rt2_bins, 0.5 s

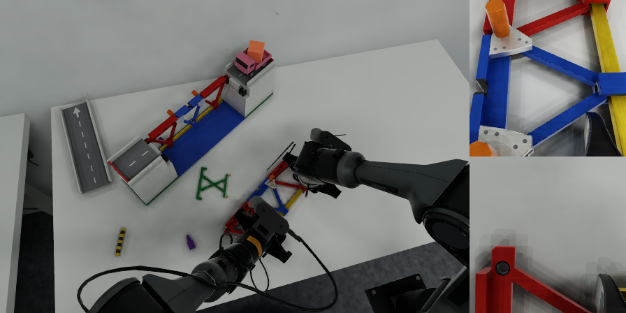R 322 -198 17, 18 -26 -95, -83 -56 0, 17. L 245 -86 10, 40 -66 -64, -85 -52 1, 33. Camera 98 54 740, 41 -11 -90, -26 -97 0

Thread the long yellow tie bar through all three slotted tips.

0 128 129 128 128 128 128 247 125 132 141 128 127 128 171
